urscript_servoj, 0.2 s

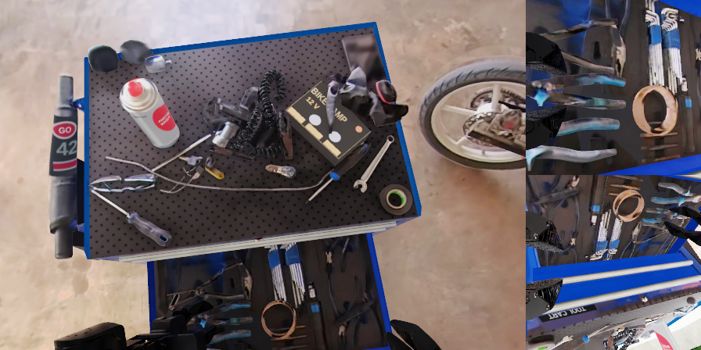R joints -6 -119 90 -155 18 11 -41, 183 -235 -15, 70 47 -54, 65 -11 75, 34. L joints 104 112 49 -126 31 21 -2, 236 142 -222, 13 -52 -85, -99 -4 -12, 40. Camera 308 -14 761, 27 -2 -96, -13 -99 -2
servoj([-0.1048, -2.0751, 1.5697, -2.7074, 0.3104, 0.1899, -0.7227]) # right
rq_move(161) # right
servoj([1.8190, 1.9613, 0.8620, -2.1973, 0.5397, 0.3694, -0.0309]) # left
rq_move(146) # left

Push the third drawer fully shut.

servoj([-0.0079, -1.8184, 1.7600, -2.5962, 0.5591, 0.4939, -0.9399]) # right
rq_move(162) # right
servoj([1.8203, 1.9615, 0.8590, -2.1976, 0.5384, 0.3691, -0.0346]) # left
rq_move(255) # left
